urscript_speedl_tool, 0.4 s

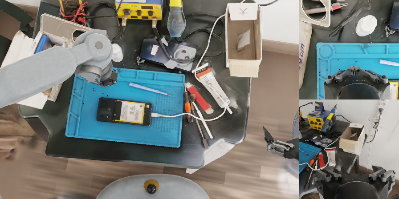R 351 982 157, -22 61 76, 96 -2 29, 102. L -138 1132 294, 0 100 0, 100 0 -9, 3. Camera 1152, 0 98 21, 100 0 0

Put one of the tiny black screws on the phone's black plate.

speedl(in_tool([0.000, 0.000, 0.000, 0.00, 0.00, 0.00]), a=5) # right
rq_move(0) # right
speedl(in_tool([-0.001, 0.001, -0.034, 0.00, 0.00, 0.00]), a=5) # left
rq_move(253) # left
